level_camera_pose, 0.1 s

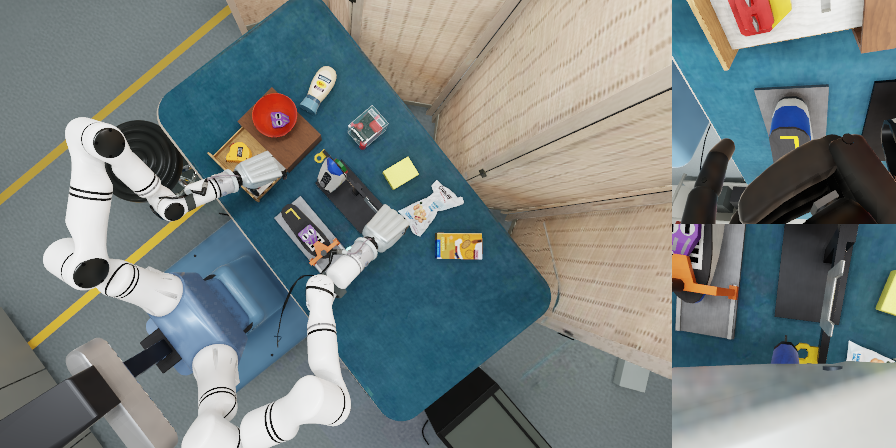R 113 1003 27, -19 98 7, 66 7 75, 21, tips -30 83 133, -35 119 133, -30 80 72, -46 83 66, -64 89 60. L -202 1079 157, 21 87 -45, 84 8 54, 82, tips 36 54 139, 38 149 136, 32 81 71, 49 85 65, 65 90 57. Camera 1235, -1 100 4, 100 1 0
R528751257481598507566507575021t500500500i500500500m500500500r500500500l500500500 L449770289521587455584508554082t500500500i500500500m500500500r500500500l500500500

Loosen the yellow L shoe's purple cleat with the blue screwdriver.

R521750257476597509566509575000 L450770289521587455584508554087t500501500i500499500
